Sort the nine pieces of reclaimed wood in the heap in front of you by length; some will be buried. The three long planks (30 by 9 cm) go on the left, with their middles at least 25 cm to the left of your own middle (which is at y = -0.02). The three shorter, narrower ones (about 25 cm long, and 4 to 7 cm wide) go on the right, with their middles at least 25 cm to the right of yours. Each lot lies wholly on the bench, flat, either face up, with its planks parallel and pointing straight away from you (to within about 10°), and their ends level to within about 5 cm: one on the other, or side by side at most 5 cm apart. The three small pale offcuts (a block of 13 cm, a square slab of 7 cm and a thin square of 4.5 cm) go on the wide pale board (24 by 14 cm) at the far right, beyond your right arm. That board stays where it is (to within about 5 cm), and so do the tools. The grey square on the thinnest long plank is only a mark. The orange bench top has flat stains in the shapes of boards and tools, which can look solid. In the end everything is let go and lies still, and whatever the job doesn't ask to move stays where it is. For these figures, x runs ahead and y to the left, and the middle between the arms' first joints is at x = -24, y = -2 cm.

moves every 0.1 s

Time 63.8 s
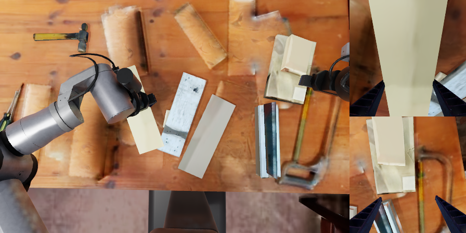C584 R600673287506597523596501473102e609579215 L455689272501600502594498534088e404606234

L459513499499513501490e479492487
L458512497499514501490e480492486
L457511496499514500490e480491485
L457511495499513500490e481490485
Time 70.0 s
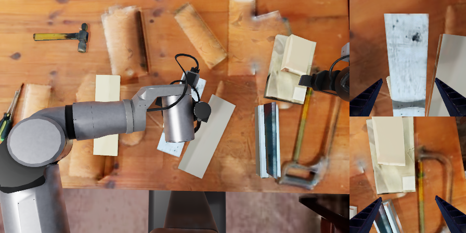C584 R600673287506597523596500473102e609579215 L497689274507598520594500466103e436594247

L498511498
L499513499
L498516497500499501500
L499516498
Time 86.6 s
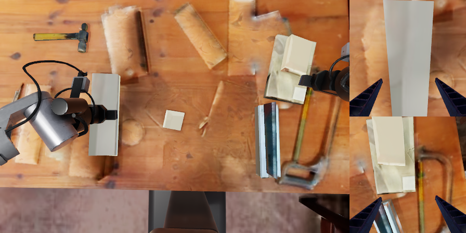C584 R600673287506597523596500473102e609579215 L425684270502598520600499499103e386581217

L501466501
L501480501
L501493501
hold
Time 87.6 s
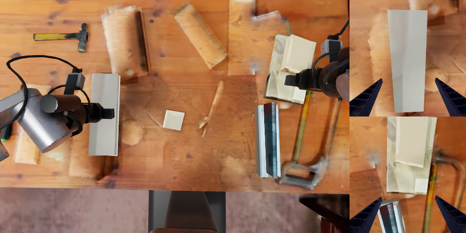C584 R587675290501597523600501492102e604580221 L425677270502598521600499498103e385578214

R409516514499466500500e468508536
R394518508499461500500e460508539
R386518497499457500500e452508538
R384517486500455500500e447507535
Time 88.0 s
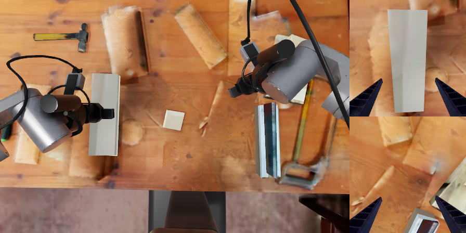C584 R543682291488598519588501547102e587584236 L425677270502598521600499498103e385578214

R388516474500455500500e443506530
R396516464500456499500e441505524
R409516457500459499500e443505517
R424515455500464499500e448504511
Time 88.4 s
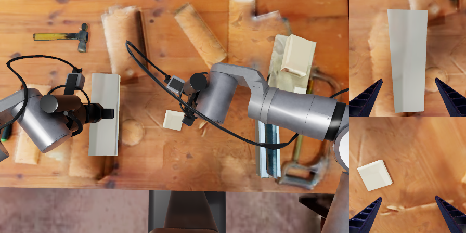C584 R502689276480598509545501589102e564586245 L425677270502598521600499498103e385578214

R441512458500470499500e456504506
R458509466500477499500e467503503
R477506479500486499500e480501501
R492503491500495499500e492500500
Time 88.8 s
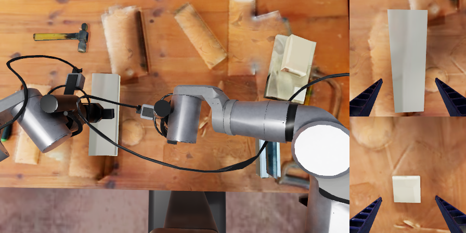C584 R488692264479598503519501598102e552587246 L425677270502598521600499498103e385578214

R499501498
hold
hold
hold
R499507499500499500487
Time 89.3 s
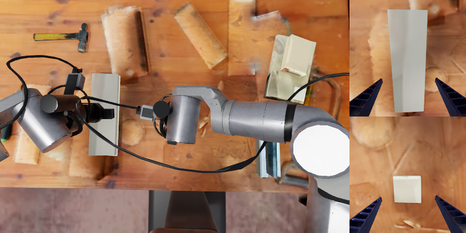C584 R488692264480598503518500598100e552588246 L425677270502598521600499498103e385578214

R499513498500499500487
R501519498500500500492
R501520499e502521500
R501519499e503522500
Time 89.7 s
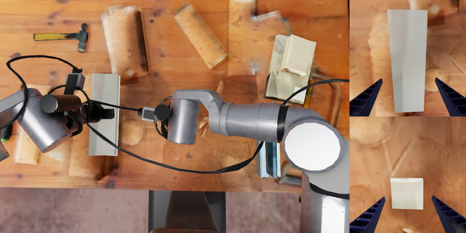C584 R488699264480598504518500598090e551593246 L425677270502598521600499498103e385578214

R499516498
R499511500
R500508500
R500505500500500500460
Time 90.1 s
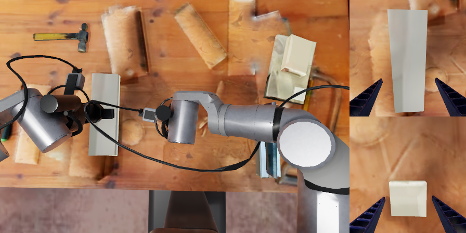C584 R487703264479598504518500598083e551597246 L425677270502598521600499498103e385578214

R500503500500500500460e503506499
R501501500500500500460e503506500
R500500499500500500460
R501501500500500500460
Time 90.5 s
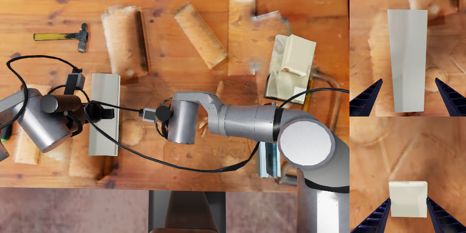C584 R487704264479598504518500598065e552598246 L425677270502598521600499498103e385578214

R501501500500500500460
R500495499
R500490499
R500474500
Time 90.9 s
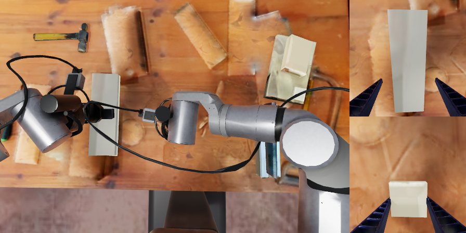C584 R488701263480598503518500598065e552597246 L425677270502598521600499498103e385578214

R500462501
R498473502
R498491500
hold
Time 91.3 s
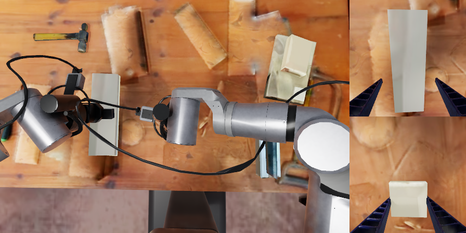C584 R487693264479598504518500598065e554591246 L425677270502598521600499498103e385578214

hold
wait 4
R508499508500505500490e506500500
R531497528499519500490e521499498
R563495550499537500490e540498495
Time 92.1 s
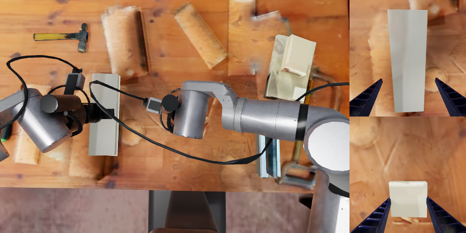C584 R496692271480598507536501593066e560591245 L425677270502598521600499498103e385578214

R596493564499552499490e555496490
R622492560499561499490e562496482
R640491549500565499490e565494475
R644490530500562500490e560493469
